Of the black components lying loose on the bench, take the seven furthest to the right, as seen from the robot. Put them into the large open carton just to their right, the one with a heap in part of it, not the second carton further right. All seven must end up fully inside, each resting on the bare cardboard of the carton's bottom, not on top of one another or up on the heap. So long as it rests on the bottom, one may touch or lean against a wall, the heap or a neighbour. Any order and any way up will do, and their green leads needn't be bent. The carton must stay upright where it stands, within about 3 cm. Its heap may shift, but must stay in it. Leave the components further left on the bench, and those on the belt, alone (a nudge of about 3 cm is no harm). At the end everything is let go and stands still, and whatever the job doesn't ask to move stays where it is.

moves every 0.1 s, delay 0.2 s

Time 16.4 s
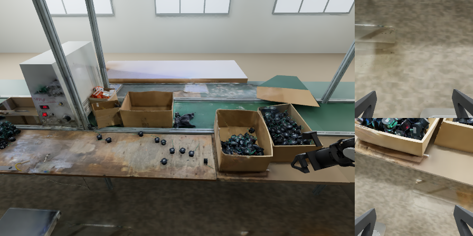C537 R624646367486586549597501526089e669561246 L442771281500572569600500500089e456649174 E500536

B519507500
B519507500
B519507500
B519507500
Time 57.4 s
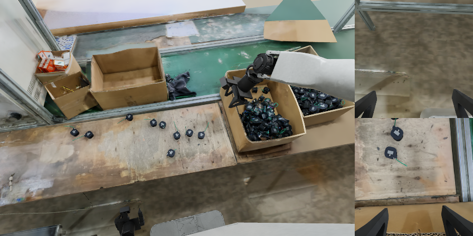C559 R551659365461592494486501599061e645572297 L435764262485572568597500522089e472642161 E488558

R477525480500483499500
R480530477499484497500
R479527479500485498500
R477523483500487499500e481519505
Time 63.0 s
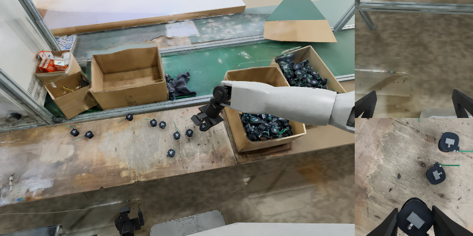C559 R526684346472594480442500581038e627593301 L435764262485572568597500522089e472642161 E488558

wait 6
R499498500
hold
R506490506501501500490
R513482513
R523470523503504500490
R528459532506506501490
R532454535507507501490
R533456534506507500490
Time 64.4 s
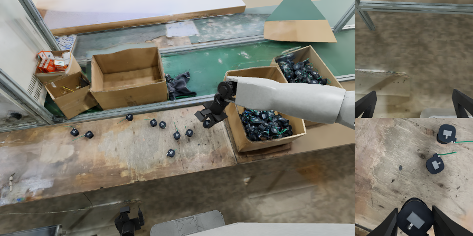C559 R532678350471594482445499583038e630590300 L435764262485572568597500522089e472642161 E488558

R533457532506508500490
R532457532507508500490
R531458531507508500490e519473495
R532459532507509499490e517473495
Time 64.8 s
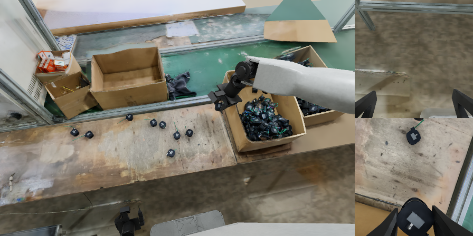C559 R544662363469595493454491588038e639581298 L435764262485572568597500522089e472642161 E488558

R529463531507507499490
R525469528506506500490
R524481525505505500490
R525489526504505500490
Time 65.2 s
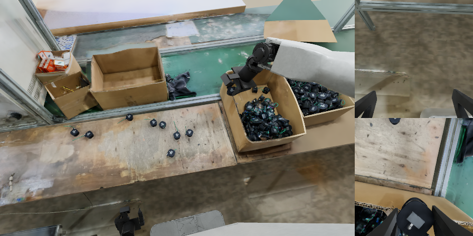C559 R555648374470595504463485592038e645573296 L435764262485572568597500522089e472642161 E488558

R525501525504505499490
R525508525504505499490
R522516521504505499490
R520522519503504499490
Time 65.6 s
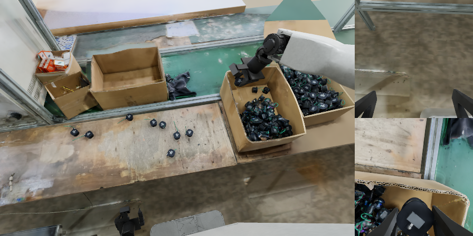C559 R564646384471595512470480593038e647572295 L435764262485572568597500522089e472642161 E488558

R518526516503503499490
R515526516503503499490
R515526515502503499490
R516526516502502499490
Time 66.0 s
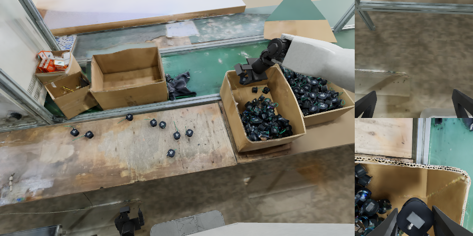C559 R573654393473594518477475594038e646574295 L435764262485572568597500522089e472642161 E488558

R516526516
R515527515
R515527516e486506510
R514527516e484506511
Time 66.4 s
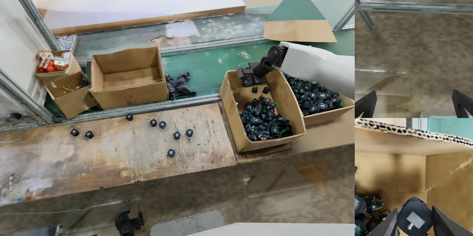C559 R580665399474594521480473594038e642578297 L435764262485572568597500522089e472642161 E488558

R513524517
R510519521
R510524517
R511529513
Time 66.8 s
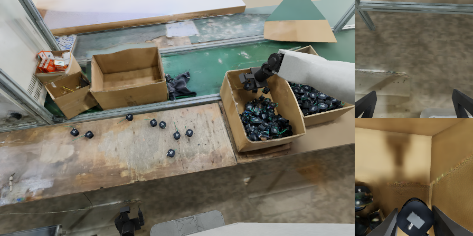C559 R587677405475595521479474594038e636582300 L435764262485572568597500522089e472642161 E488558

R509529510
R506528509
R502522507
R499517504
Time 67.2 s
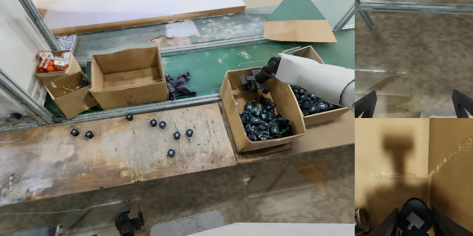C559 R593688411475594521479473594038e627588304 L435764262485572568597500522089e472642161 E488558

R498512502
R499509502
R499504501500500500514
R498501501500500500509
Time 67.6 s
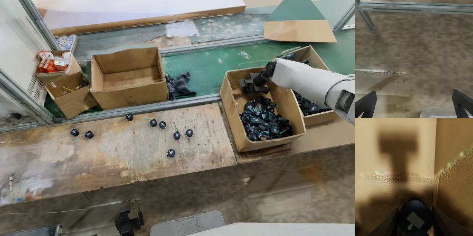C559 R593695412474594521479473594038e621592305 L435764262485572568597500522089e472642161 E488558

R499498501500499500508
R498498500
R498498501
R499498501
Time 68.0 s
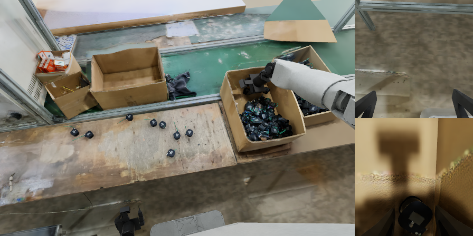C559 R593696412475594521479473594046e620593306 L435764262485572568597500522089e472642161 E488558

R499486498
R500475495
R505459495499503502500
R512449496497506503500
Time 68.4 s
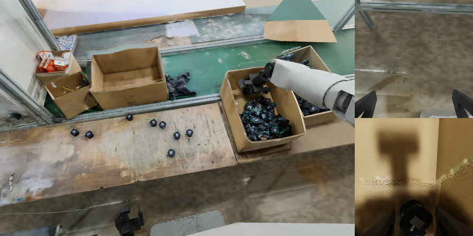C559 R591694411473594520478474594046e622592305 L435764262485572568597500522089e472642161 E488558

R514451494494510505500
R512459492492512507500
R509466490492512508500
R506470490492512508500
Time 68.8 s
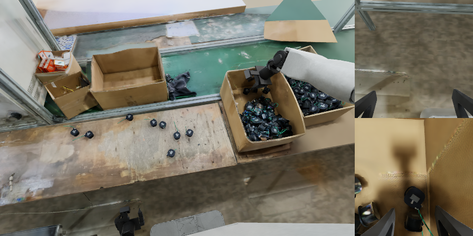C559 R594677408470594516489479597046e633584302 L435764262485572568597500522089e472642161 E488558

R506470491492512509500
R506468493492513509500
R507463494493513509500e518482491
R507461493493512509500e519480490
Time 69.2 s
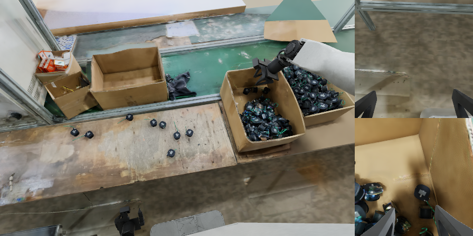C559 R594665404460591511508492599046e640580298 L435764262485572568597500522089e472642161 E488558

R506472498497507505500
R505486503501503502500
R501497501
R498501497
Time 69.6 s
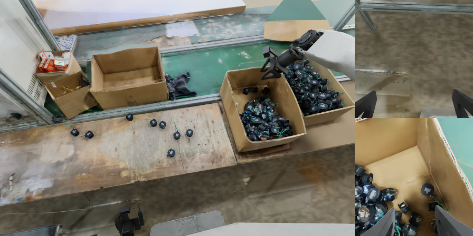C559 R597653403452587510521500598046e645575295 L435764262485572568597500522089e472642161 E488558

R498501498
hold
hold
hold
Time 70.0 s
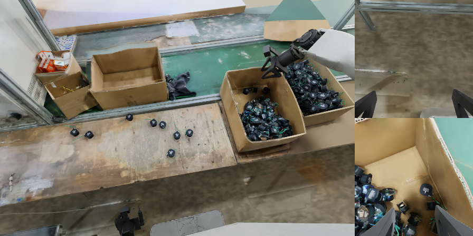C559 R597653402452587510521500598046e646574295 L435764262485572568597500522089e472642161 E488558

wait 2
R490498494500500500515
R480498488500499500515
R471498481499498500509
R471498481
R470498480
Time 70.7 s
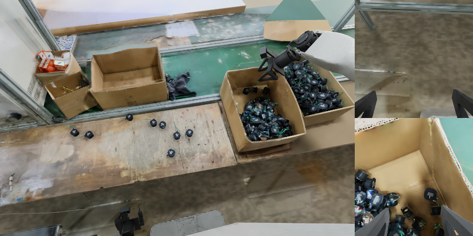C559 R591653400452587510521500598059e646574294 L435764262485572568597500522089e472642161 E488558

R472498480
R471499479
R471499479
R470498479500499499500
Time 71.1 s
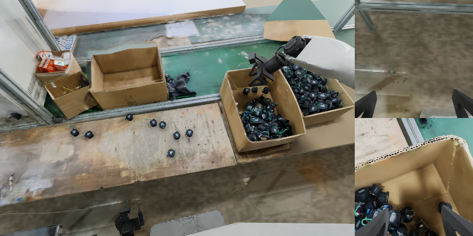C559 R579654392453588510521501598060e648574292 L435764262485572568597500522089e472642161 E488558

R470497480
R469497481
R470498480500499500500
R470499479e498497503
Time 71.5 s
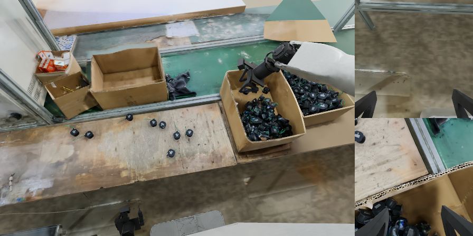C559 R567654384454588509520500598060e649575291 L435764262485572568597500522089e472642161 E488558

R468499479499498500500e497497504
R467498482
R466498485
R468505482
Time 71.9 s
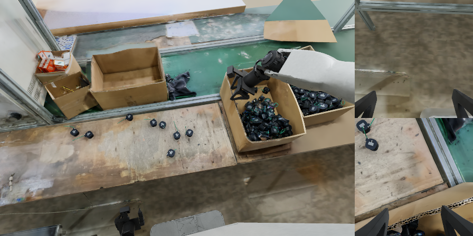C559 R556656375455589508520501598060e648576292 L435764262485572568597500522089e472642161 E488558

R470513479
R471518479499498499500
R471519480
R471518483
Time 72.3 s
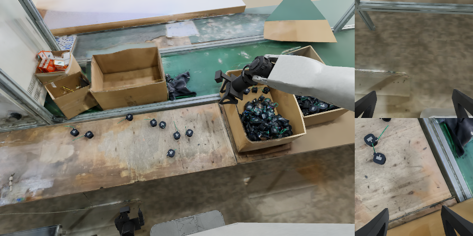C559 R544658369454588509519500598060e645579293 L435764262485572568597500522089e472642161 E488558

R473520482
R474521482e486508508
R473521481e485507509
R472518483499498500500
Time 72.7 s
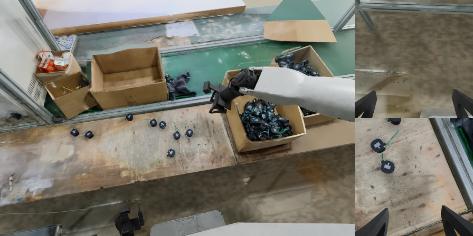C559 R533666362455589509519500598060e640584295 L435764262485572568597500522089e472642161 E488558

R470513489
R474515488
R484513489
R489513490
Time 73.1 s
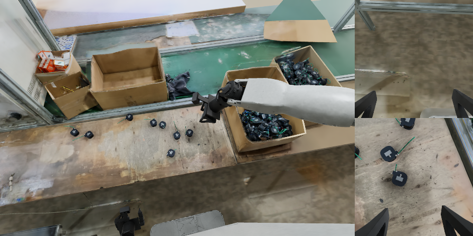C559 R523674356454589508517500599060e635588298 L435764262485572568597500522089e472642161 E488558

R492512495
R492511496
R490508495e493501504
R491505496e494500504
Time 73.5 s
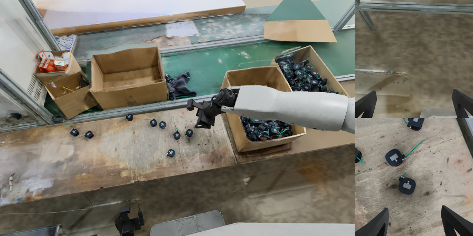C559 R519680352455589507517501598060e631592298 L435764262485572568597500522089e472642161 E488558

R494503498
R494499502
R494501501
R494503499
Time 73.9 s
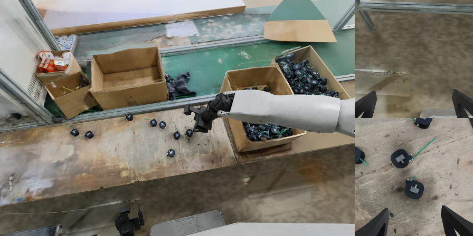C559 R516684350456589506517502598060e629594299 L435764262485572568597500522089e472642161 E488558

R495503498
R497501499
hold
R500498502
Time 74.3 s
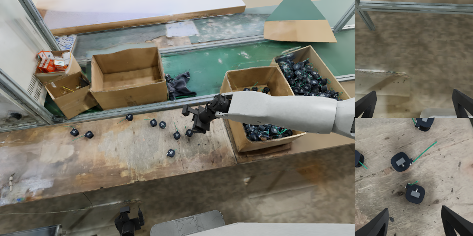C559 R515685349455589506517502598060e628595299 L435764262485572568597500522089e472642161 E488558

R499498502
R499498501
hold
hold
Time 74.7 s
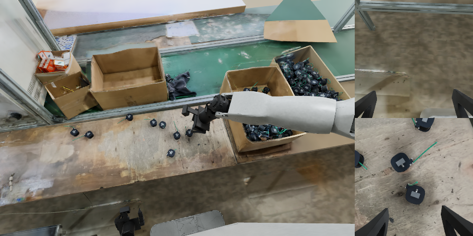C559 R514685349455589506517502598060e627595299 L435764262485572568597500522089e472642161 E488558

hold
R495508501
R491518502
R490528501
R491532498
R496532498
R499528499
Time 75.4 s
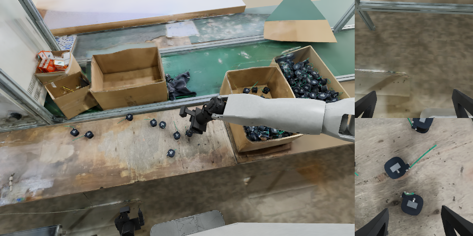C559 R511692351454589507518501598060e623598300 L435764262485572568597500522089e472642161 E488558

R501521500
R501516500
R500511499
R500509499e496509494
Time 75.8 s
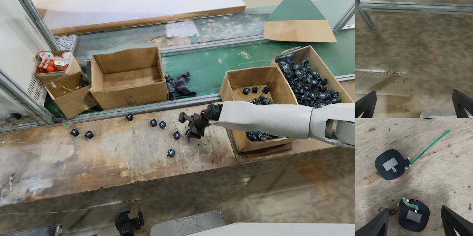C559 R511703351455589507518502598060e619603299 L435764262485572568597500522089e472642161 E488558

R500505499500499499460e498507495
R502504497500500499460
R501501497500500499460
R501499499500500499465
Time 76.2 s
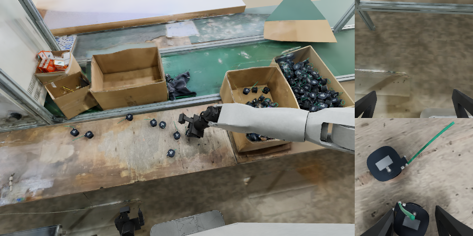C559 R510706351454589508518501598041e617606298 L435764262485572568597500522089e472642161 E488558

R502500499499500499465
R502500499499500499465
R501489500
R500479500
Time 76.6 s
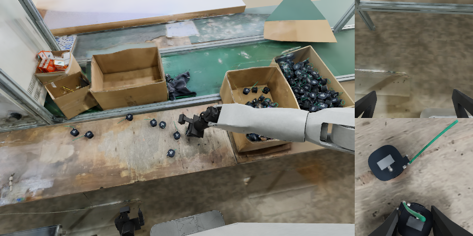C559 R510706351455589507517501598036e618606298 L435764262485572568597500522089e472642161 E488558

R500464500
R501452506
R501448507
R501451506
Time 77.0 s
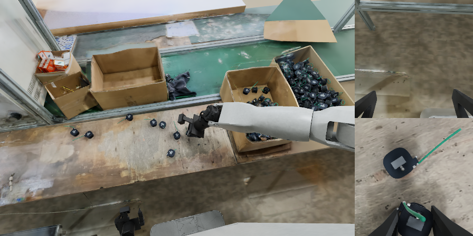C559 R511699349456590506517501599036e620603298 L435764262485572568597500522089e472642161 E488558

R501471502
R500488501e504490504
R501498501e501493503
hold
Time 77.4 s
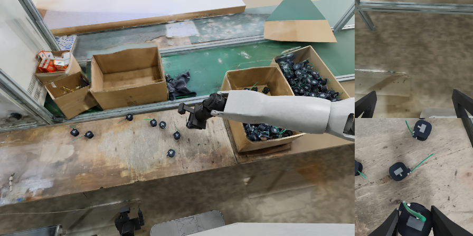C559 R511683351455589508517500599036e625597299 L435764262485572568597500522089e472642161 E488558

R499496502
R499496502
R499497501
hold
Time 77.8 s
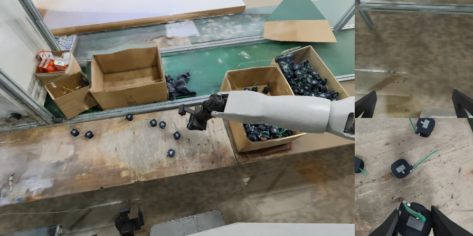C559 R511685350456590506517501599036e625596300 L435764262485572568597500522089e472642161 E488558

R499498501
R500498501
hold
hold
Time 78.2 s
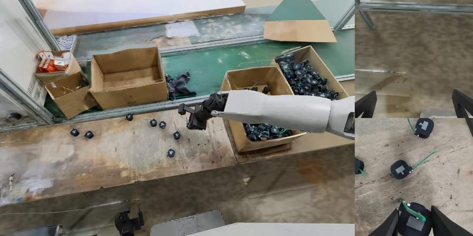C559 R511684350456590506517501599036e625596300 L435764262485572568597500522089e472642161 E488558

hold
R507491506
R515484511500501500490
R528474522500503501490
R536466529500505501490
R540462533500506501490
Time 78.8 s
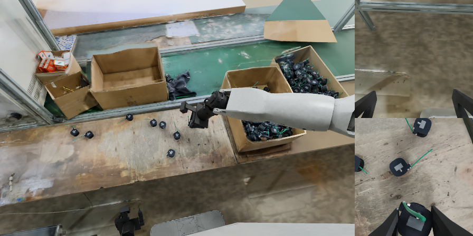C559 R514681352456589506517502598036e627594300 L435764262485572568597500522089e472642161 E488558

R541462532499506501490e524468498
R539464529499506502490e522468498
R538462532500506502490
R534466529500505502490
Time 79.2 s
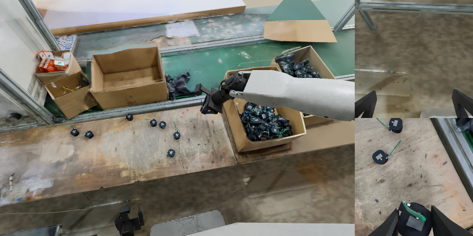C559 R528668364454588508525505597036e636584299 L435764262485572568597500522089e472642161 E488558

R531473525500505501490
R527479521500505501490
R526481519499504502490
R526482520499504502490
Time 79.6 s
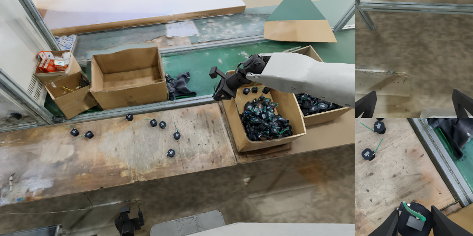C559 R541656374452587510531506595036e642577297 L435764262485572568597500522089e472642161 E488558

R528482522500505501490
R530486524500505501490e506486499
R530490523499505502490e505487500
R530492525500505501490
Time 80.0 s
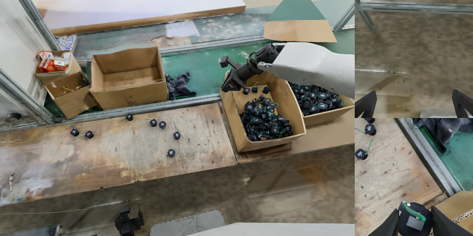C559 R550650382450586512536508593036e645573296 L435764262485572568597500522089e472642161 E488558

R529494524500504501490
R528502522500504502490
R528508522500504501490
R523519516499504501490
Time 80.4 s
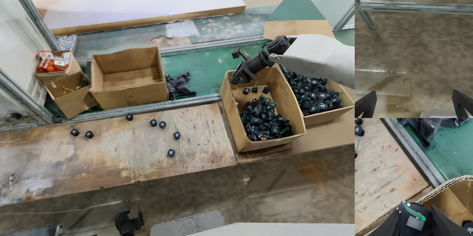C559 R561648391449585514541510591036e646571296 L435764262485572568597500522089e472642161 E488558

R515528511499504501490
R507537504498503501490
R503540500498503501490
R501539499498503502490
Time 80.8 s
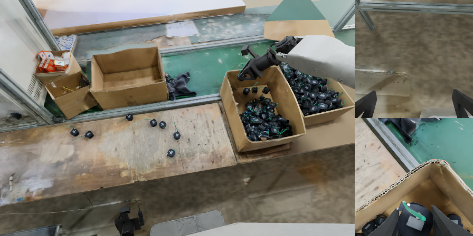C559 R570654399448584518547510588036e644573297 L435764262485572568597500522089e472642161 E488558

R502539499499503501490
R503540500499503501490
R502539499499503501490
R501539498
